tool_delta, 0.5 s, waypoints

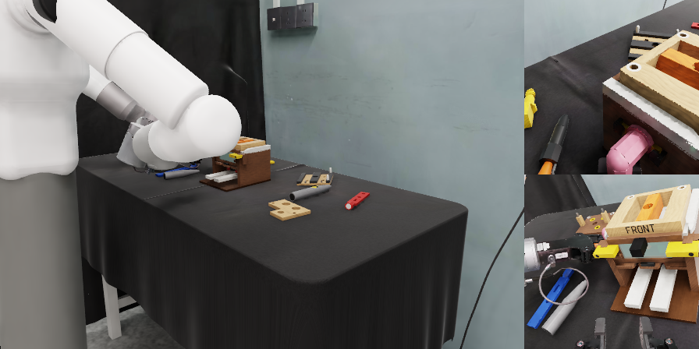R -188 247 1120, 29 28 92, 86 34 -38, 30. L -124 306 1349, 92 39 -5, -3 -5 -100, 20. Camera 360, 0 26 97, 100 1 0

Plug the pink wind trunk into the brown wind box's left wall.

R500500500500500500501 L500499502503508506480
